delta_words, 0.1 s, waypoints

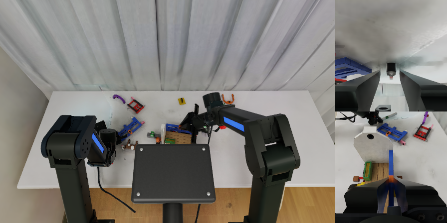R 56 732 372, -70 71 12, 17 0 99, 8. L -280 841 370, -30 70 65, -91 0 -41, 32. Camera 852, 0 85 52, 100 0 0

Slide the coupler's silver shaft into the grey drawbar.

R right 1 tipaway 0 close 8 L right 1 down 3 near 2 tipnear 1 tipright 1 open 1
